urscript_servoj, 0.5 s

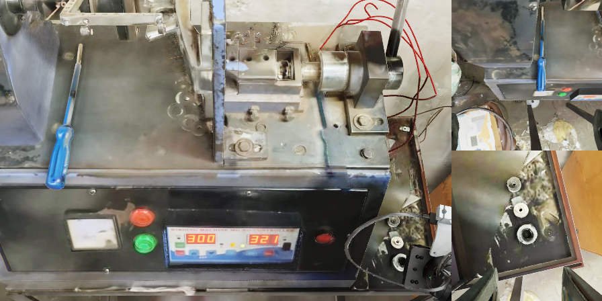R joints -29 151 21 67 -8 -15, 228 -329 137, 46 -10 -88, -21 -98 0, 46. L joints 12 77 97 -83 5 11, 276 277 629, 46 1 -89, 1 -100 0, 98. Camera 3 17 1019, 43 -2 -90, 0 -100 2
servoj([-0.5029, 2.6323, 0.3600, 1.1732, -0.1389, -0.2633]) # right
rq_move(137) # right
servoj([0.2158, 1.3478, 1.6894, -1.4501, 0.0899, 0.1859]) # left
rq_move(0) # left

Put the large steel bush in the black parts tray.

servoj([-0.5084, 2.6210, 0.3569, 1.1551, -0.1453, -0.2689]) # right
rq_move(135) # right
